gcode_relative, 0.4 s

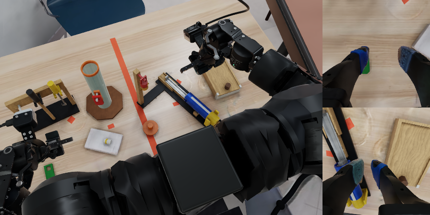R 329 -209 91, 16 4 -99, 15 -99 -2, 10. L 267 267 96, 45 -6 -89, -6 -100 3, 38. Camera -46 67 798, 39 -16 -91, -37 -93 0

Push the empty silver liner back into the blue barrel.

T1 G91 G1 X32.0 Y42.6 Z-6.7 A0.7 B-5.1 C5.8 S9.7
T2 G91 G1 X15.2 Y-11.7 Z14.7 A-0.8 B-10.6 C-1.5 S38.6
